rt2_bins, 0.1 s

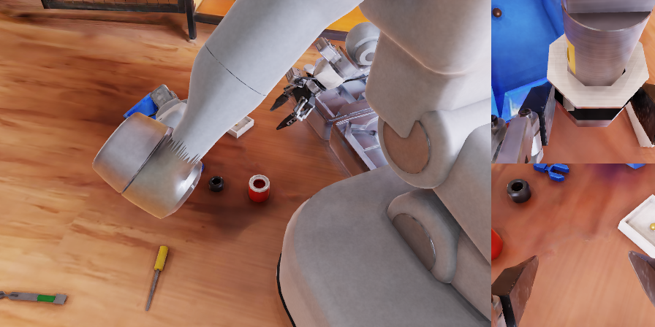R 364 87 125, 16 69 -71, 97 -23 0, 74. L 482 301 96, 71 -22 -67, 11 -91 41, 52. Camera -350 484 867, 60 -26 -75, -40 -92 0

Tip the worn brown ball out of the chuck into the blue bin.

0 128 128 128 128 128 128 70 120 120 125 135 128 130 228
